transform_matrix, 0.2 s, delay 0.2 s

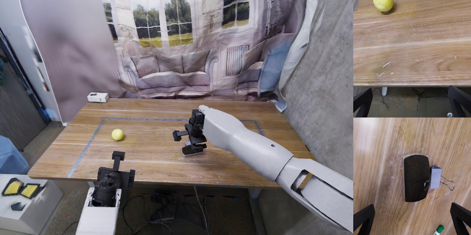R 752 -23 132, 28 8 -96, 93 23 29, 89. L 592 297 112, 78 11 -62, -1 -98 -18, 89. Base. Camera 154 61 746, 79 0 -61, 0 -100 0
right matrix: -0.241 0.930 0.279 0.752 0.970 0.228 0.081 -0.023 0.011 0.290 -0.957 0.132; gripper: 0.089
left matrix: 0.629 -0.007 0.778 0.592 -0.148 -0.983 0.111 0.297 0.763 -0.185 -0.619 0.112; gripper: 0.089
base: 0.000 0.000 0.000

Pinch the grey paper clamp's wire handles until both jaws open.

right matrix: -0.242 0.929 0.279 0.752 0.970 0.228 0.082 -0.023 0.013 0.291 -0.957 0.132
left matrix: 0.628 -0.008 0.778 0.592 -0.149 -0.983 0.110 0.297 0.764 -0.185 -0.618 0.111
base: 0.020 0.000 0.000
